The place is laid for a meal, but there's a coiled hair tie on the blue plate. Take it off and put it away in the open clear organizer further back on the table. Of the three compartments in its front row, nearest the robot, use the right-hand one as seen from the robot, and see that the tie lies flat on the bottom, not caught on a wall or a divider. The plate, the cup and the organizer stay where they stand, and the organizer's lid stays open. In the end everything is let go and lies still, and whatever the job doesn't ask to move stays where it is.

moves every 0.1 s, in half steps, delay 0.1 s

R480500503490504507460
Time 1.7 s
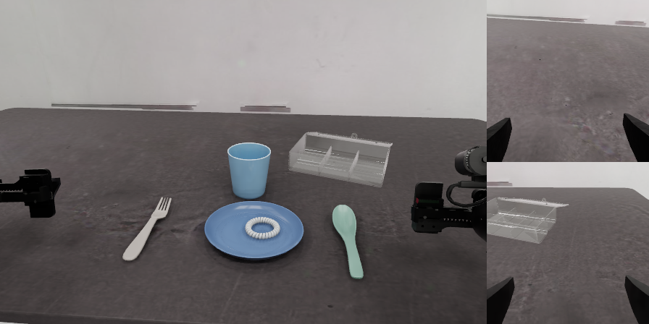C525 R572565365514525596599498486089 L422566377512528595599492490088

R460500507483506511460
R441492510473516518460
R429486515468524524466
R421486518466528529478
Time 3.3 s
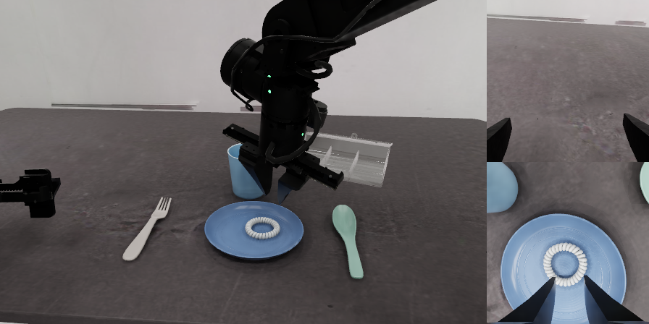C525 R508573376496596528580520443022 L422566377512528595599492490088

R482518503484508507500
R494510502490506503500
R500504504496504498500
R504502502
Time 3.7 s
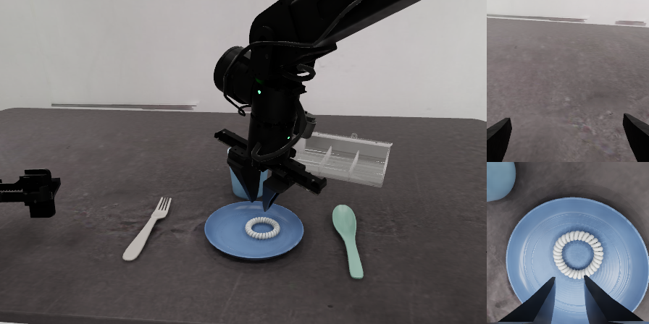C525 R504576377491598519576519438022 L422566377512528595599492490088

R506502502
R506502502
R506502500
R504502502
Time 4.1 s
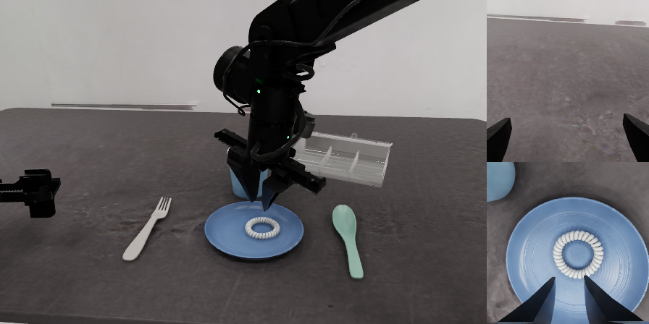C525 R505576377492598519576519438022 L422566377512528595599492490088

hold
hold
hold
hold
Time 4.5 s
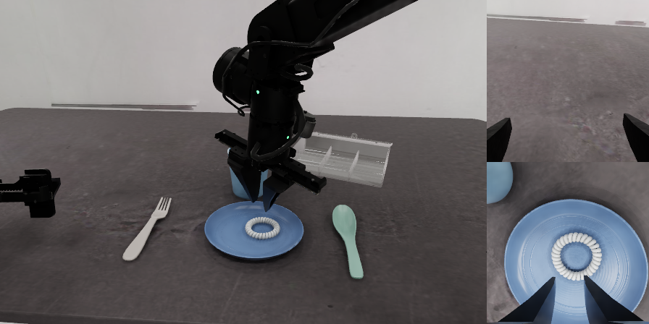C525 R505576377493598519576518437022 L422566377512528595599492490088

hold
R491502511
R481506519
R485528519
R491546513
R495550510
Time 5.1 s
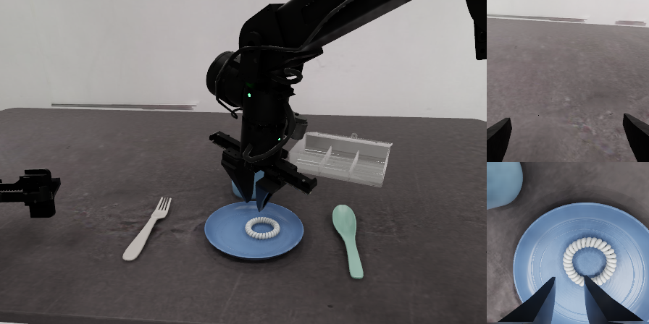C525 R502579380493598519576517437022 L422566377512528595599492490088

R497546510
R499534508
R500526506
R500518504
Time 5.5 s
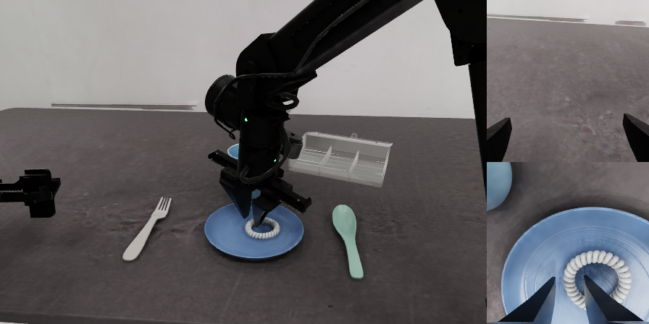C525 R502586381493598519576517437022 L422566377512528595599492490088

R500514502
R500514502
R500512502
R500514502
R500514502
R500512502
R500512502
R500514502
R500514502
R500512502500498500493
R500512502500498500493
R500512502
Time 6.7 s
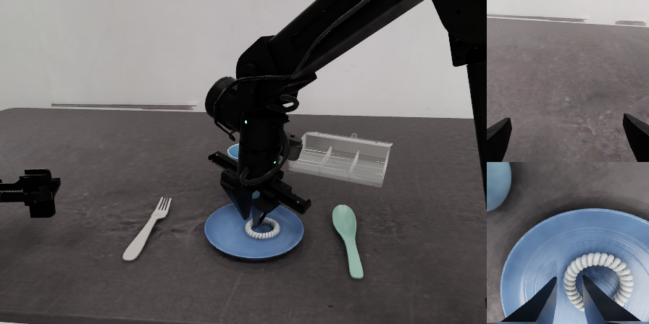C525 R502587382493598519575518437018 L422566377512528595599492490088

R500512502
R500512502
R500512502
R500512500498500502484
R500512500498500502484
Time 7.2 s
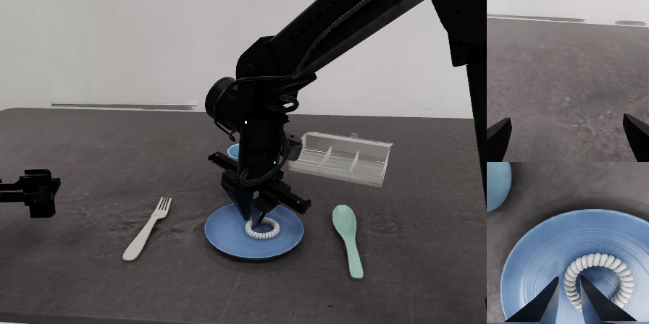C525 R502587382493598519576518437013 L422566377512528595599492490088

R500512500498498500490
R500510498498498500490
R500510498498500500490
R506484504498504500490
R511458507498510500490
R540432529498520500490
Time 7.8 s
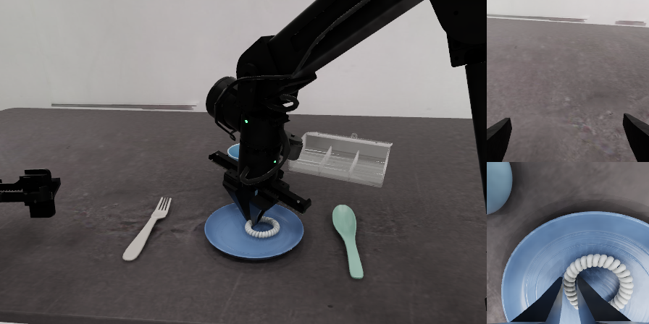C525 R502586382494598519575517436011 L422566377512528595599492490088

R564418547500526502490
R589434564500530500490
R595454565498528500490
R599472569496526498490
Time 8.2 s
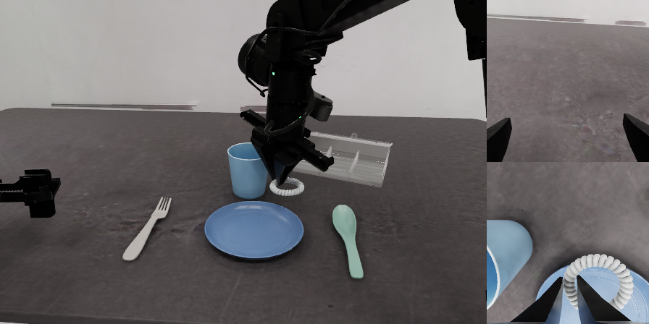C525 R515573393496598521562519424011 L422566377512528595599492490088

R597480571496524500490
R597488571498524500490
R595492571498524502490
R595500571498524502490
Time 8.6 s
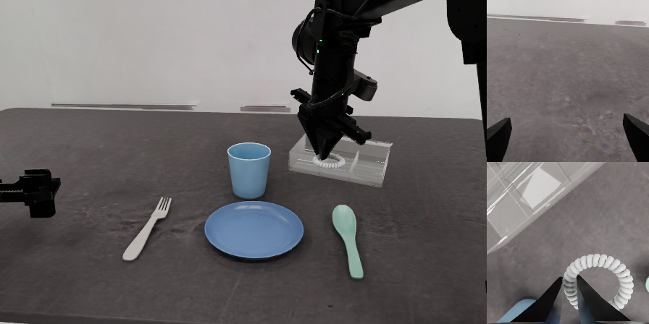C525 R534570409501598521546518413011 L422566377512528595599492490088

R595506571498524502490
R579510560498520500491
R564512547498516500490
R538510529498510502490
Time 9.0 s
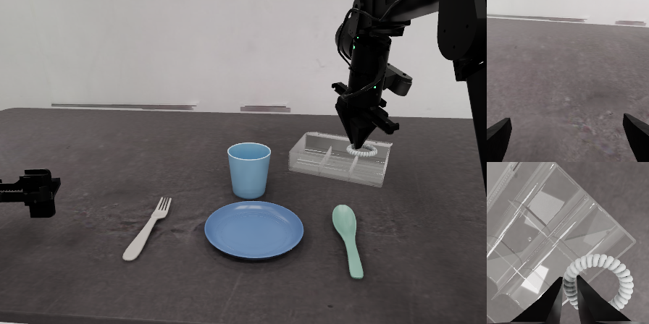C525 R551571422504598520533518407011 L422566377512528595599492490088

R525510518498506502490
R511504509
hold
R496498498
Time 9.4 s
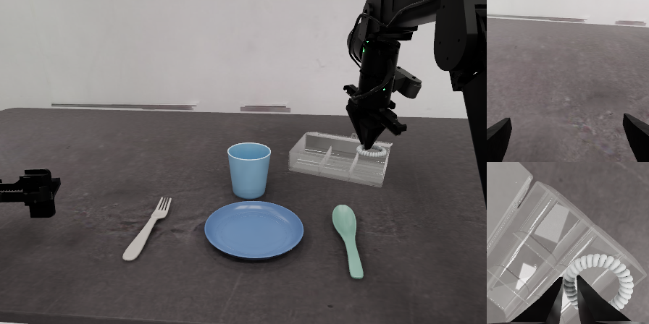C525 R557574427505598519527517405011 L422566377512528595599492490088

R496498498
R496498498
R498498498
hold
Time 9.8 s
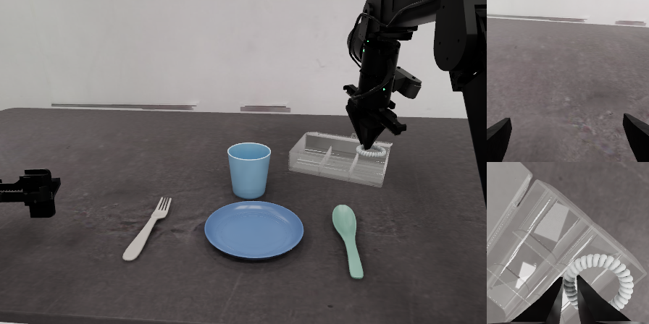C525 R557574426504598519527517405011 L422566377512528595599492490088

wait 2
R500506504
R501516510502498498491
R501528508
R500536504
R502536500
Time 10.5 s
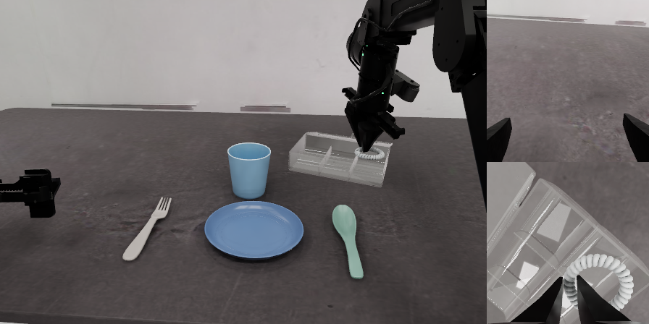C525 R557576427504598520528518406011 L422566377512528595599492490088

R502530502
R502522502
R502520500
R502522498
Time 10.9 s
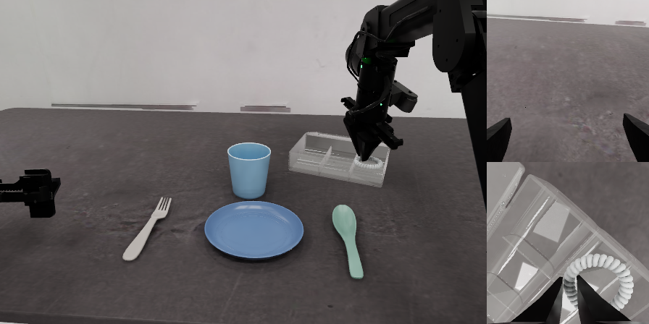C525 R557580427504598520529518406011 L422566377512528595599492490088

R500522498
R500520500
R500518500
R502514498
